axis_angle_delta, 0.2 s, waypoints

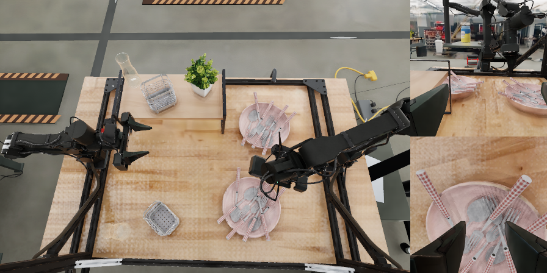R -99 -180 115, -5 27 -96, -25 -94 -25, 34. L 4 216 205, 2 -100 6, -100 -2 5, 81. Camera -271 9 910, 38 3 -92, 2 -100 -2

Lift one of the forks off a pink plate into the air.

right position: -1.6 0.2 -1.6; rotation: -0.50 0.08 -0.86 25.1; gripper: 3.4
